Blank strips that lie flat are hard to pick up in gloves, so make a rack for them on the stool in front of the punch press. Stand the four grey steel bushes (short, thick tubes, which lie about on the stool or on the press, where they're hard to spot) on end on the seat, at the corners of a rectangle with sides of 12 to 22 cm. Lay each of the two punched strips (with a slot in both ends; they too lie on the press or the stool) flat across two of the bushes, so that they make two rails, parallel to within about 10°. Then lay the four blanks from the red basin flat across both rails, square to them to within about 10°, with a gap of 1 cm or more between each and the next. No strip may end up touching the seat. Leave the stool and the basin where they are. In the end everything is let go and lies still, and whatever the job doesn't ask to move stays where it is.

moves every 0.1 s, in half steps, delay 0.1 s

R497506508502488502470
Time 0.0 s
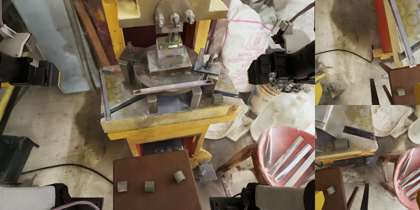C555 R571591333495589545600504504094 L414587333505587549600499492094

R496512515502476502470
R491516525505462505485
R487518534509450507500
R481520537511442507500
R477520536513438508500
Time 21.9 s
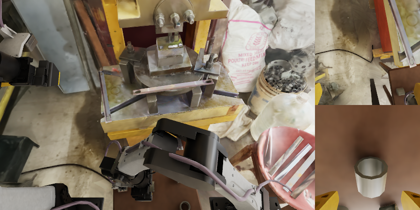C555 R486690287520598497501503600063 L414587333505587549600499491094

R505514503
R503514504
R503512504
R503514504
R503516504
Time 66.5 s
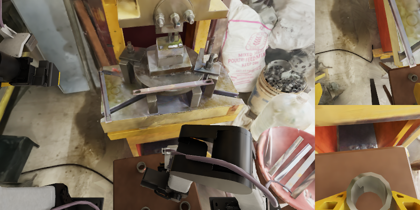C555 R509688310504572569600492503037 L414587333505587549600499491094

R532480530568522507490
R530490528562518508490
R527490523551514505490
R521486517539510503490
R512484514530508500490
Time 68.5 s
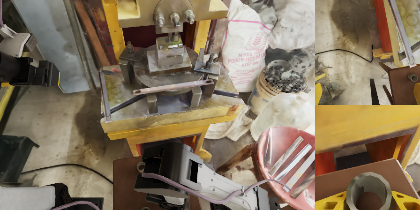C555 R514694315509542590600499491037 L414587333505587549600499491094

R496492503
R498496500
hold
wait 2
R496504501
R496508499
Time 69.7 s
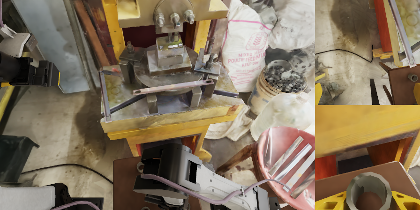C555 R512694316508540591600500491037 L414587333505587549600499491094

R506520497
R504516499
R504516499
R506516497
R508516497
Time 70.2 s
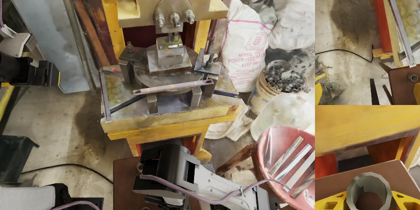C555 R512695316508540591600501491037 L414587333505587549600499491094

R506512497
R502508500
R500506500
R502506500
R502506500
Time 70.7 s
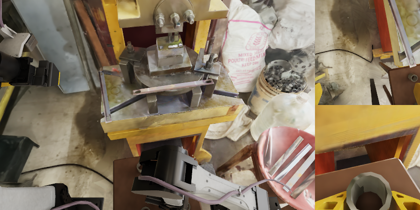C555 R513696316509539592600499491037 L414587333505587549600499491094

R502506500
R500500500500500500490
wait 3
R500500500500500500528
R500500500500500500528
R500500500500500500523
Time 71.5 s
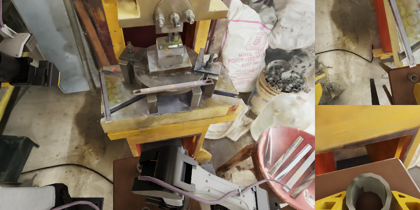C555 R513696316509539592600499491051 L414587333505587549600499491094

hold
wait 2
R498472486
R496446472
R474410471496496503500
R451388479493492509500
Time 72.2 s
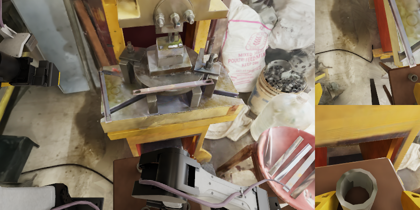C555 R515692313511540591599489493063 L414587333505587549600499491094

R447386493486486498475
R451396499480480485475
R460406505478472473487
R463412509477466467500
R466414515477464465500
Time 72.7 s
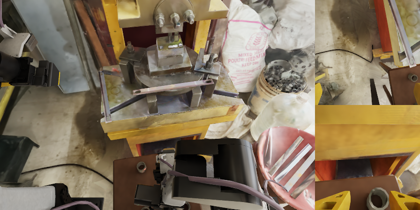C555 R504670312503549587598482507038 L414587333505587549600499491094

R466414515477460463500
R460414518475458465500
R456412520475456467500
R455410522476454471500
R455408522476454473500
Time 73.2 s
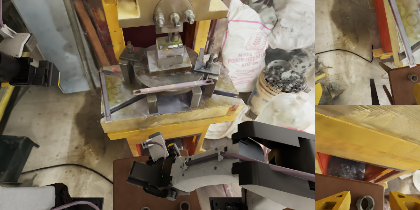C555 R500656315499561579588464529038 L414587333505587549600499491094

R459408522476452473500
R459406522476452475500
R463406521477450477500
R462404519477450481500
R466404519477450483500
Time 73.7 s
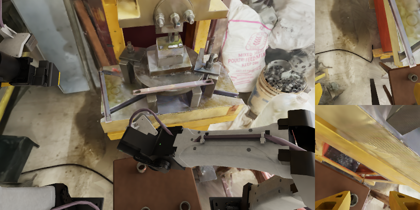C555 R494640320495575566569455557038 L414587333505587549600499491094

R468404518477450483500
R470406520478448485500
R470412520480448485500
R473424522479446483500
R473432524479446481500
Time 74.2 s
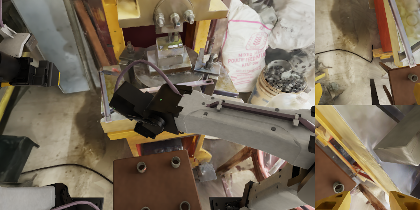C555 R491622325490585552544457579038 L414587333505587549600499491094

R474434528479444483500
R474432530480444485500
R478438531480442489500
R480442533483442490500
R483458537483442492500
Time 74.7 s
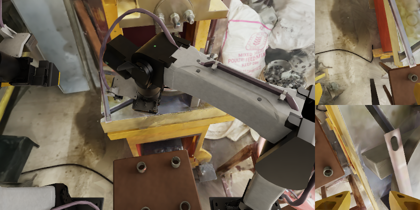C555 R488609332490593536512465593038 L414587333505587549600499491094

R481474537485446496500
R484486528488456498500
R484500516490468499500
R483506510492478503500
R485508508495486505500
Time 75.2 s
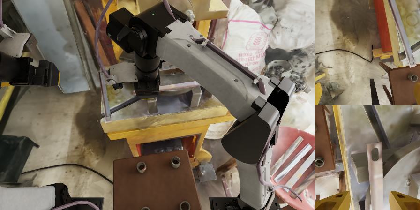C555 R486606340487596526487472595038 L414587333505587549600499491094

R487508508495492505500
R487504510497494506500
R486504512499496506500
R487504512499496506500
R489504510497496506500
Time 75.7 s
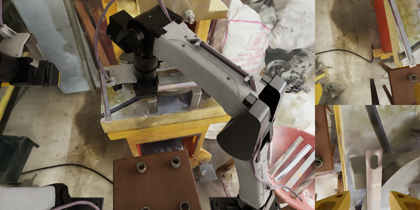C555 R485609342487596524482474595038 L414587333505587549600499491094

R491500507497498506500
R493498505497498506500
R492494503499498506500
R492492501499498506500
R492492501499498506500
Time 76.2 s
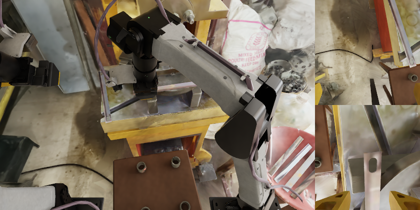C555 R484610342487596523482475595038 L414587333505587549600499491094

R492492503499498506500
R494496501
hold
hold
hold
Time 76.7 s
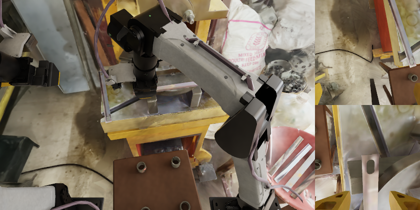C555 R483609342485596523482474595038 L414587333505587549600499491094

hold
hold
R499506504
R497510506
R499514504
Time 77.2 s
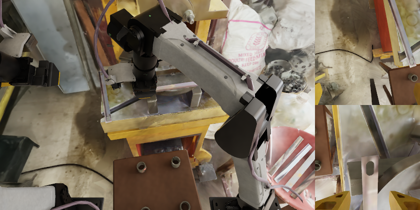C555 R483609343484596523482474595038 L414587333505587549600499491094

R501518504
R502522502
R504528497
R504532497495500495500
R506532497495500495500
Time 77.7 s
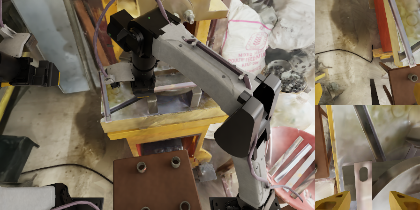C555 R481611345482595525482472594038 L414587333505587549600499491094

R506528497495500495500
R505530495495500495500
R504530497
R505530495495500495500
R507528495495500495500
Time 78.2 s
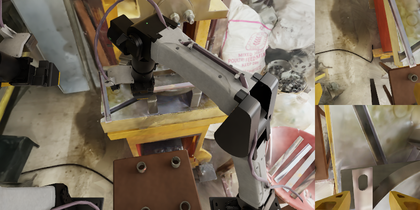C555 R481614346482595524482472594038 L414587333505587549600499491094

R506530497
R506530497
R507524495
R509522493495500495500
R509520493
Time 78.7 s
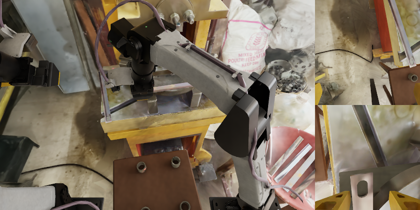C555 R480616346482595524482473594038 L414587333505587549600499491094

R509518493
R507516493
R507514493
R507510495
R505506495
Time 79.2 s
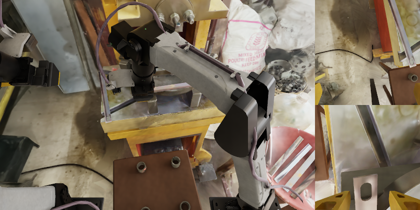C555 R481618346484596523482474595038 L414587333505587549600499491094

R504502497
hold
R500494500
R500494500
R500494500
R500494500
R500496500
R500496500
R500494500
R500496500
R500496500
R500496500
R500496500
R500496500
R500496500
R500496500
R500496500
R500496500500500502462
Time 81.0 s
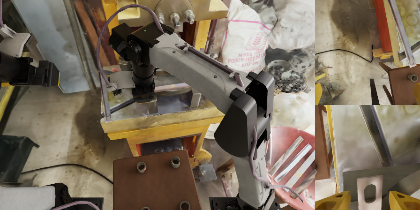C555 R481619345485596522482475595038 L414587333505587549600499491094

R500496500502500502462
R500496500500500502480
R502496500500500500480
R502498500500500500480
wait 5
R501472480
R503446461
